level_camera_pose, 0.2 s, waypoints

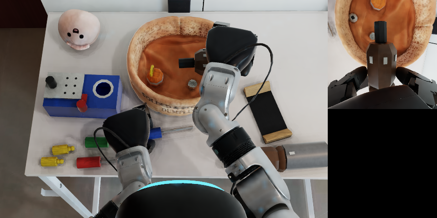R 90 734 424, 1 97 24, 1 -24 97, 49, tips -17 55 129, -18 113 126, -50 44 58. L -57 834 311, 28 94 20, -7 -19 98, 21, tips 8 70 122, 10 97 128, 46 41 54. Camera 849, -3 92 40, 100 3 0
R522683356501597524501476597049t500500500i500500500m500500500 L486709328528594520493481598021t500500500i500500500m500500500

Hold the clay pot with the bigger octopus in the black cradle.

R522683356501597524501476597002 L487709327528594519493482598038
